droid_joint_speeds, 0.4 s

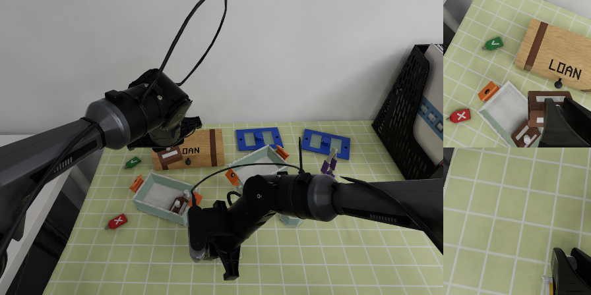R joints 53 112 -68 38 35 -75, 198 86 50, -8 48 -87, 99 15 0, 11. L joints -30 100 -80 27 60 -64, 389 176 175, 45 21 -87, 41 -91 0, 11. Camera 13 42 567, 67 2 -74, 0 -100 -3

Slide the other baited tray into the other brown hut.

[0.01, 0.11, -0.06, 0.07, 0.02, -0.17, 1.00, 0.00, 0.00, 0.00, 0.00, 0.00, 0.00, 1.00]
